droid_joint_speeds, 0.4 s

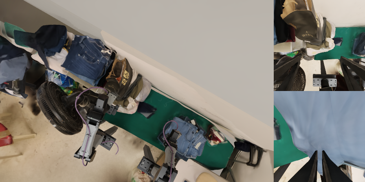R joints 3 96 37 -23 8 18, 264 -240 190, 16 -13 -98, -27 -96 9, 9. L joints 13 75 89 -79 6 12, 274 275 500, 45 -1 -89, -1 -100 0, 90. Camera 295 92 1698, 11 6 -99, 51 -86 0

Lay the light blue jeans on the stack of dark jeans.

[0.01, 0.00, 0.00, 0.01, 0.01, 0.00, 1.00, 0.00, 0.00, 0.00, 0.00, 0.00, 0.00, 0.00]
